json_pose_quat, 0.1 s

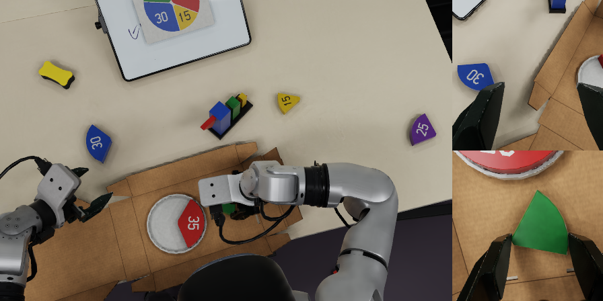R 238 -52 21, 3 34 -94, 99 -12 -1, 49. L 317 178 120, 42 -70 -57, -85 -53 1, 61. Camera 63 10 929, 29 -8 -95, -27 -96 0
{"right": {"position": [0.238, -0.052, 0.021], "rotation": [0.120, -0.739, -0.651, -0.126], "gripper": 0.049}, "left": {"position": [0.317, 0.178, 0.120], "rotation": [0.230, 0.776, -0.429, 0.400], "gripper": 0.061}}

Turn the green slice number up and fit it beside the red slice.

{"right": {"position": [0.239, -0.051, 0.020], "gripper": 0.040}, "left": {"position": [0.315, 0.175, 0.123], "rotation": [0.235, 0.770, -0.434, 0.405]}}
